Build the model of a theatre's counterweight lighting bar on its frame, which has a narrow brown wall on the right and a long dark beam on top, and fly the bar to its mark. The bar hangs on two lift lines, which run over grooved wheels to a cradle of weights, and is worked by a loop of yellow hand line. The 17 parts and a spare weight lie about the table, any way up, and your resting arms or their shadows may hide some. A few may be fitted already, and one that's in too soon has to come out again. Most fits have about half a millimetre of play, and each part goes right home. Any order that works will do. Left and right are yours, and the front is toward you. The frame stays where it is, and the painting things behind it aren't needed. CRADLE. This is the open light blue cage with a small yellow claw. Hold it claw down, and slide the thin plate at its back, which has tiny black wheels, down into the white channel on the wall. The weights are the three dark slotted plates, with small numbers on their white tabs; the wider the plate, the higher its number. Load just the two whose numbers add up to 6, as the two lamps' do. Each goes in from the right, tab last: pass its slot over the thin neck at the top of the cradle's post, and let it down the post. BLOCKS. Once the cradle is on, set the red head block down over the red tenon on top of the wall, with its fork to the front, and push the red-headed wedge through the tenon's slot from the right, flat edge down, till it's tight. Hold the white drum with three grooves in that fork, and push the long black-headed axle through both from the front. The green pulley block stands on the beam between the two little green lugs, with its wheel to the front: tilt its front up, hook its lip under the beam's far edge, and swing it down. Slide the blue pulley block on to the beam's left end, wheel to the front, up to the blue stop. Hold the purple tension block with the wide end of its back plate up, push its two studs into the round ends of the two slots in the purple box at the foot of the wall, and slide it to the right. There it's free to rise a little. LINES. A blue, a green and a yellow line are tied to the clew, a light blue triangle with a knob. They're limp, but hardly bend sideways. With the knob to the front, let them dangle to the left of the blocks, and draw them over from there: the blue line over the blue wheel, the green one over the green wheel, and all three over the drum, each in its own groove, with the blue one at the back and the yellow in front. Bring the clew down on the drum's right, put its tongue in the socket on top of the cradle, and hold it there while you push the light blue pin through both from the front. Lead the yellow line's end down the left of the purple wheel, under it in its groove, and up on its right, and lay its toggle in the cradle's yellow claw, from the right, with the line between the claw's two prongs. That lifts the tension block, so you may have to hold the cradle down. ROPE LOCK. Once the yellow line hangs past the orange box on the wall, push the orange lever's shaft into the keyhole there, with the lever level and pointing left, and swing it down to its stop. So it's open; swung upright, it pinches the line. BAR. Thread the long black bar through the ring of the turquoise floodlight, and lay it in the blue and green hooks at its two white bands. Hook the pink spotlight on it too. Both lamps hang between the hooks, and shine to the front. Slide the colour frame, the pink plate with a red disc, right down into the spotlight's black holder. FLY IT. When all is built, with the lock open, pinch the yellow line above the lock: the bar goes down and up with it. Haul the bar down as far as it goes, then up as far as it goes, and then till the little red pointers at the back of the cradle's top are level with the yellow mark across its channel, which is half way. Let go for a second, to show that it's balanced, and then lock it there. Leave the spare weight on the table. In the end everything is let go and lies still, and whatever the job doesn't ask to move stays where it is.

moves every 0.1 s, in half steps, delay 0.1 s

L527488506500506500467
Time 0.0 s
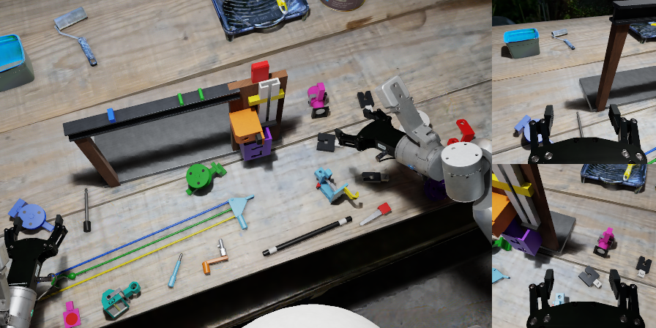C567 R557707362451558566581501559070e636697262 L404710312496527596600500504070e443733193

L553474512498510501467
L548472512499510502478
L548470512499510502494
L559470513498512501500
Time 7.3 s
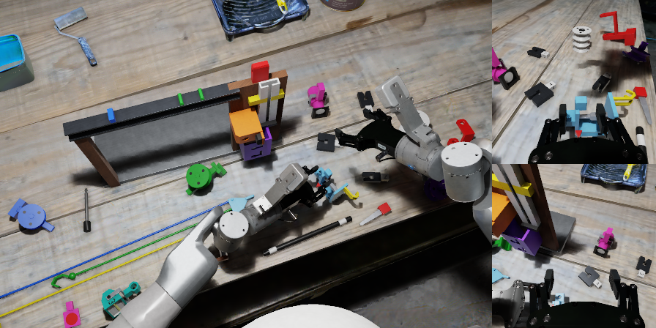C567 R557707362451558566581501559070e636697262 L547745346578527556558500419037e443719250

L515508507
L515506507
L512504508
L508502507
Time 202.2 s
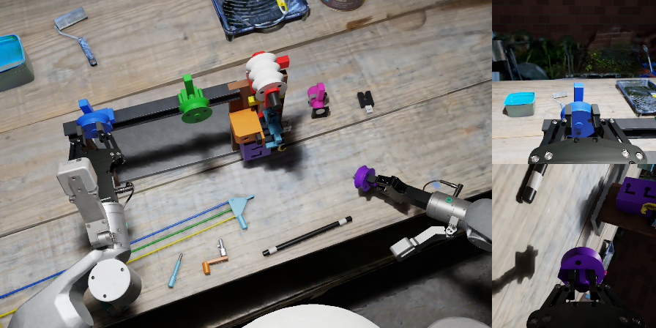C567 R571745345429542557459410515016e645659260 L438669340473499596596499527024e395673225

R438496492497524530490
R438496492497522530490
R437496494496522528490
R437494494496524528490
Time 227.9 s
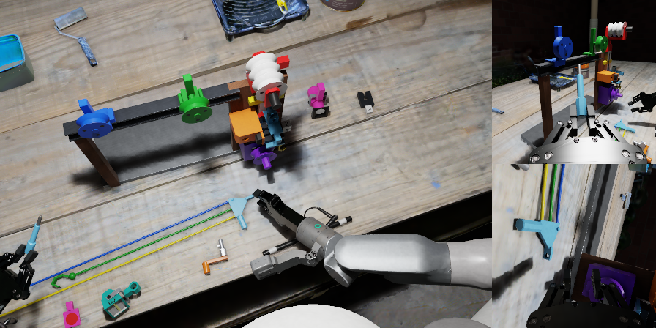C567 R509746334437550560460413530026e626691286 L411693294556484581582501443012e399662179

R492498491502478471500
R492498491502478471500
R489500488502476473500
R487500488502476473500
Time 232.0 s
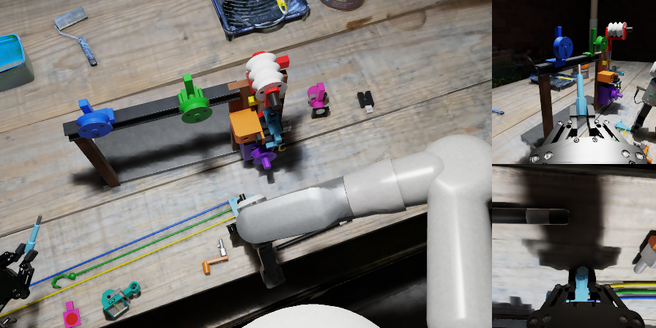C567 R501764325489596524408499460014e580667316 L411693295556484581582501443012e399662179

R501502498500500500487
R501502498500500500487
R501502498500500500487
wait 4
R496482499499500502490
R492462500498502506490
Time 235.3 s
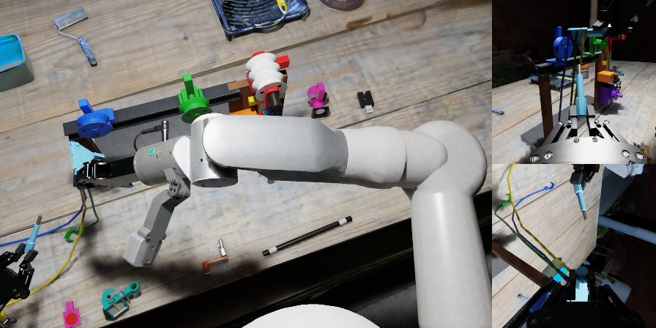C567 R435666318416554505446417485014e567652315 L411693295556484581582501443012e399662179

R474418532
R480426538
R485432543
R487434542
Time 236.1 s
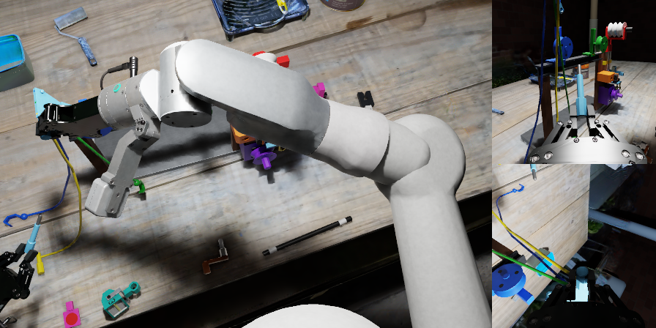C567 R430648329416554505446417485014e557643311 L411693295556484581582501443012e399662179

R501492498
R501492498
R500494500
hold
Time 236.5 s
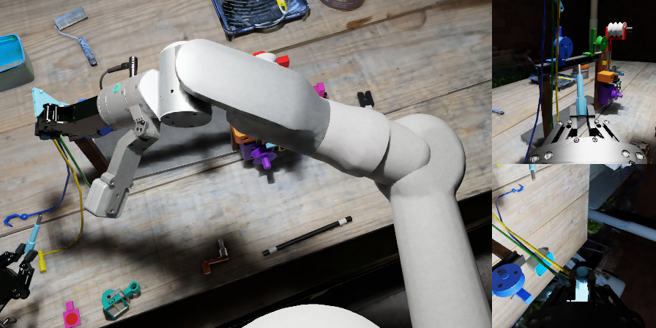C567 R430647328416554505446417485014e557642311 L411693295556484581582501443012e399662179

hold
hold
hold
hold
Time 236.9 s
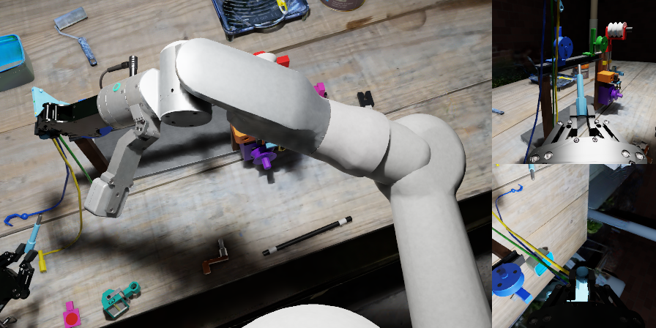C567 R430647329416554505446417485014e557642311 L411693295556484581582501443012e399662179

hold
hold
hold
hold
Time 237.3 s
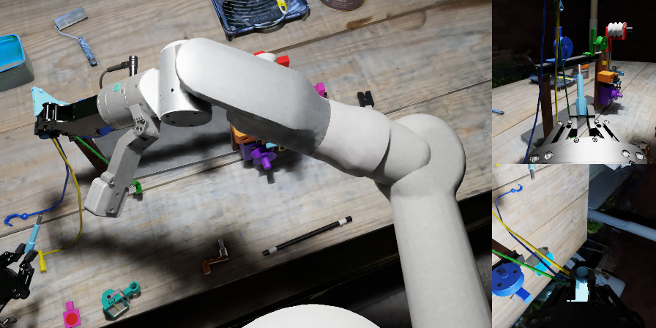C567 R430647329416554505446417485014e557642311 L411693295556484581582501443012e399662179

hold
hold
hold
hold
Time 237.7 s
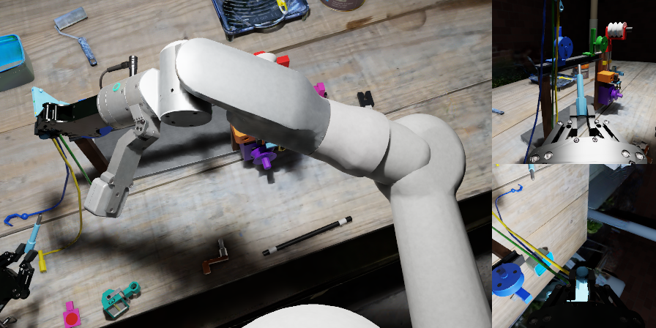C567 R430647328416554505446417485014e557642311 L411693295556484581582501443012e399662179

hold
hold
hold
hold
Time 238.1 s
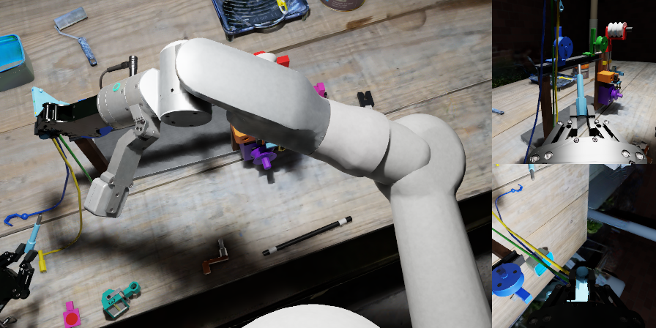C567 R430647328416554505446417485014e557642311 L411693295556484581582501443012e399662179

hold
hold
hold
hold
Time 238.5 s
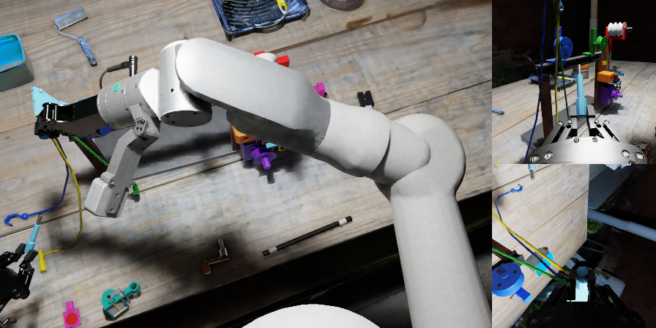C567 R430647328416554505446417485014e557642311 L411693295556484581582501443012e399662179

hold
hold
hold
hold
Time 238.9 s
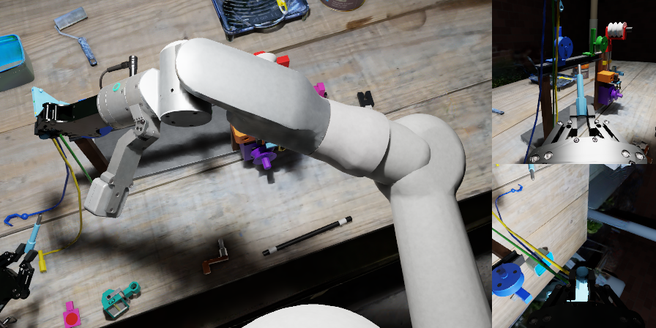C567 R430647328416554505446417485014e557642311 L411693295556484581582501443012e399662179

hold
hold
hold
hold
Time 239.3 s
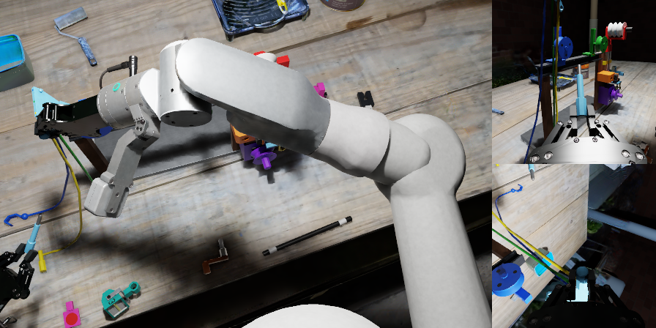C567 R430647328416554505446417485014e557642311 L411693295556484581582501443012e399662179

hold
hold
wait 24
R525500507 L527500508495500490490
R550500513 L555500519489498482490
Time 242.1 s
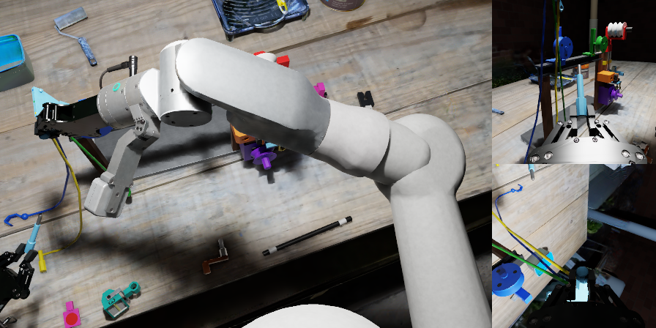C567 R431647328416554505446417484014e559643312 L412692296555484582583498444012e399662179

R545500516 L548500512492498485490
R540500514 L550502513492500485490
R545502511 L559504520487498481490
R549500517 L569504521487500479490
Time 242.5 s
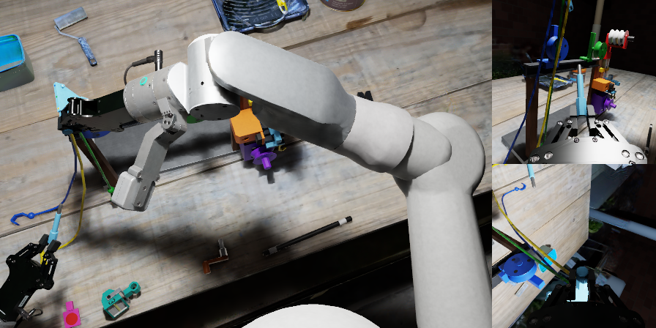C567 R440647331416554505446417484014e567644313 L423692300552483584582483446012e399662179

R549500517 L571504519488500478490
R550500515500498500490 L571506521488498478490
R552500516 L571506521488500478490
R551502517 L571506519486500477490
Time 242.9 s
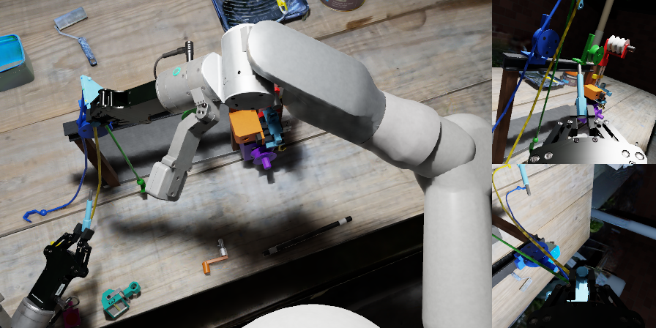C567 R450647334416554504446417484014e575645314 L437693305548482586579467449012e398663181

R549502517 L571506521486498477490
R550502515 L571506519488500478490
R550500515 L573508520488500478490
R552500516 L573510522488500478490
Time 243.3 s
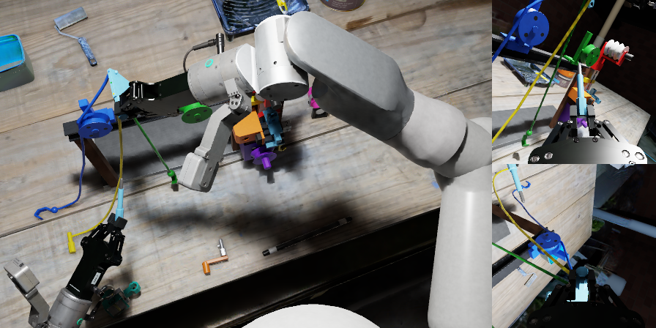C567 R460647337416554504446417484014e583647314 L451694310543483588574451454012e396668186

R550500515 L571508519488500478490
R549500517 L571508521488500478490
R549500517 L573508522488500478490
R552502516 L573510520488500478490
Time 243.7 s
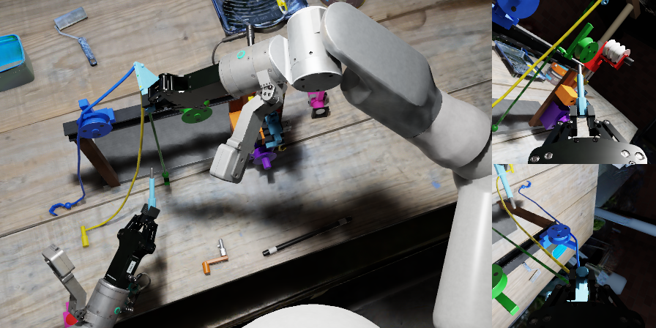C567 R470646340416554504446417484014e591648313 L465695315540484590566436460012e395677195

R552502516 L571510519488498478490e508566550
R552502516 L571512521486498477490e514572552
R550500515 L571512519489500476490
R549500517501500498490e534494485 L571510519489500476490
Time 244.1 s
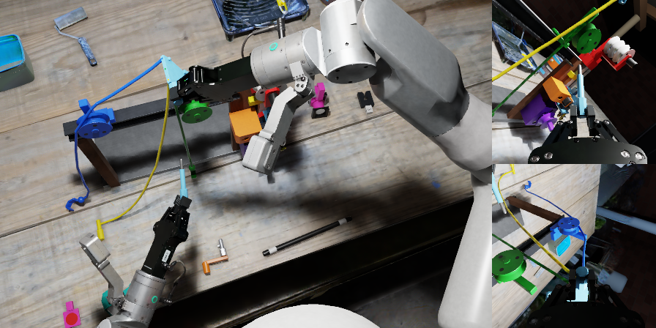C567 R480646342416554504446417484014e598650311 L479697319536486592555423467012e398689207

R549500517e534492485 L571512521488500478490
R551498519 L571512521488500478490
R551500517 L568514523488498478490
R551500517 L571514521488498478490
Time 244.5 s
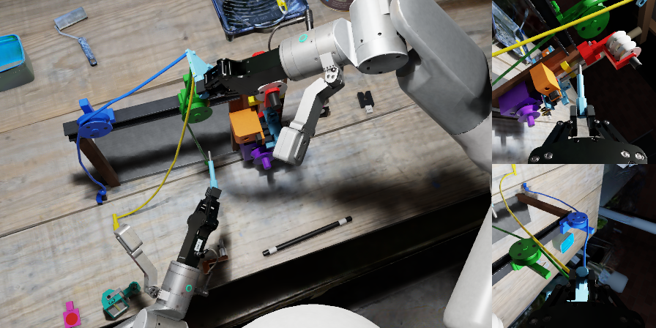C567 R491646345416555504446418483014e605650308 L493700325532490594541412476012e406703221

R549500517 L571514521488500478490e559566547
R551502517 L568516523488500478490e565564540
R553502518e533494481 L566518524486498477490
R551500517e531490480 L564516523488498478490
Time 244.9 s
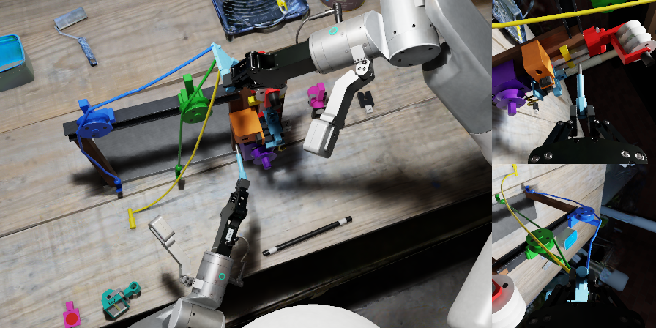C567 R499646348416555504446418483014e610650306 L505703329530493595529406484012e416713229

R551498517 L563516525488498478490
R555500519 L564520530486498477490
R551502517 L559516526488498478490
R557502519 L550516534487498475490e576540510
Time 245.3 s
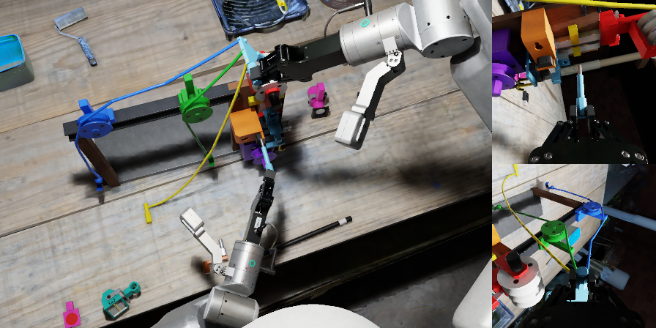C567 R511646351416555504446418483014e616650302 L519706336528497596512401493012e432722237

R565504520 L547520545483498472490e582540506
R545504516e520490481 L531516530487498479490
R534510512495500509490e527500479 L508506530496498493490
R538516512494500519490 L494504542
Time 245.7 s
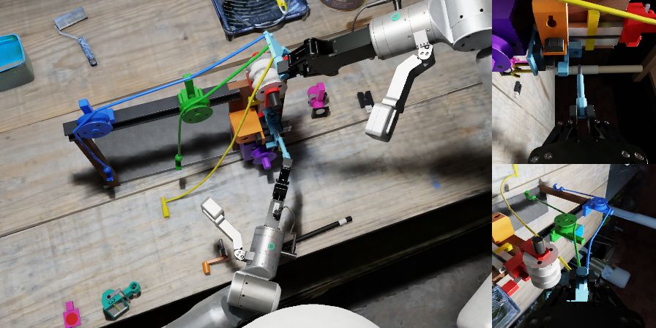C567 R518647353415552503448416483014e620652298 L524709342526500596501400500012e441726238

R540524514491502529490 L493500529
R530532511488502532490 L497498510
R523538507486502533490
R521542506488502534490
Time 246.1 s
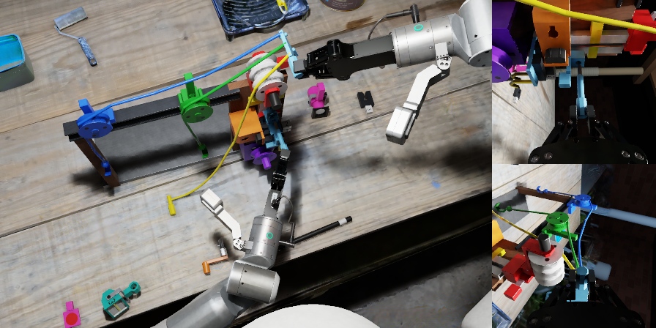C567 R523650355405530500470405489014e627658293 L523709346526500597501400500012e442726240

R517554505489500530490
R515564505488500528490
R508570502488500526490
R504574501489502522490
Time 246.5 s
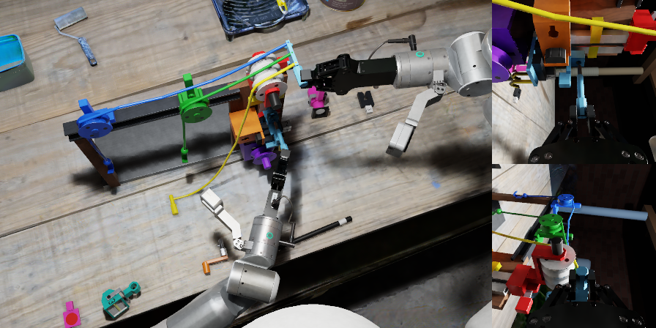C567 R526660355400508499492400494014e631666289 L523709346526500597501400500012e442726240

R499578498491502516490
R497578497493500510490
R492576498494500505490e496534499
R488574498e493532502
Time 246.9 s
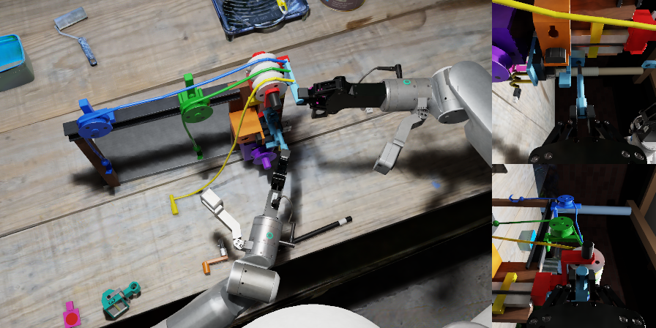C567 R525673355400499499501400497014e631671288 L523709346526500597501400500012e442726240

R487572496
R489564497
R492546498
R493538496
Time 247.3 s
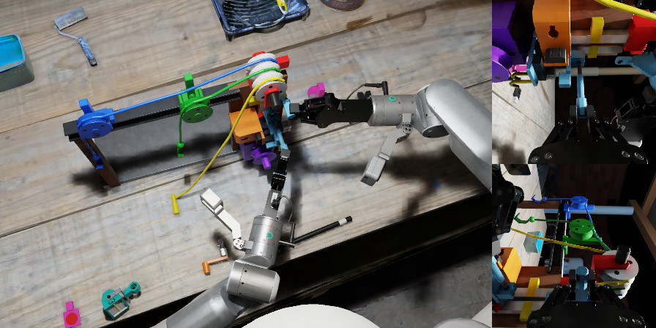C567 R522684354400498499502400498014e630676289 L523709346526500597501400500012e442726240

R491532495
R491530495
R491526495
R495520496
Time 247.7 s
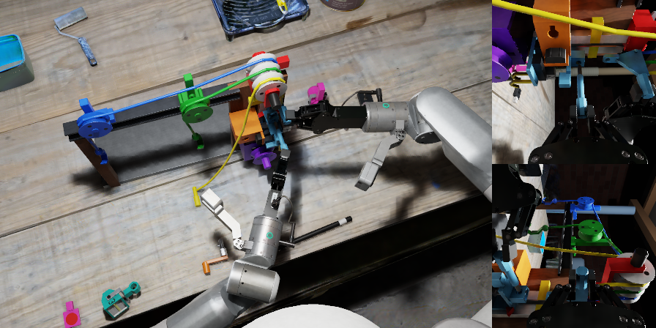C567 R521688354400498499502400498014e630677289 L523709346526500597501400500012e442726240

R497518497
R499520498
R499522498
R499522498
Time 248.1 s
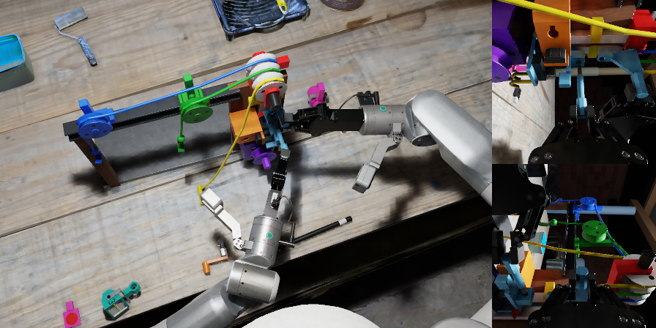C567 R521690354400498499502400498014e629678289 L523709346526500597501400500012e442726240

R499518498
R499514498
R499510498
R501508498
